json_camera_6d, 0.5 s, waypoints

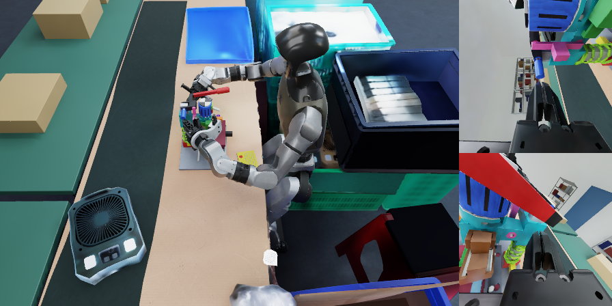R -151 -169 1108, -42 77 -48, -81 -56 -19, 0. L -145 -102 1012, -57 -58 58, 6 68 73, 0. Camera 948, 0 -61 -79
{"right": {"position": [-0.151, -0.169, 1.108], "rotation": [0.417, -0.304, -0.856, -0.806, -0.559, -0.195], "gripper": 0.000}, "left": {"position": [-0.145, -0.102, 1.012], "rotation": [0.818, -0.454, 0.354, 0.058, 0.676, 0.734], "gripper": 0.000}}

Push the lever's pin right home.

{"right": {"position": [-0.151, -0.166, 1.105], "rotation": [0.422, -0.307, -0.853, -0.809, -0.551, -0.202], "gripper": 0.000}, "left": {"position": [-0.146, -0.102, 1.012], "rotation": [0.818, -0.454, 0.353, 0.059, 0.676, 0.735], "gripper": 0.000}}
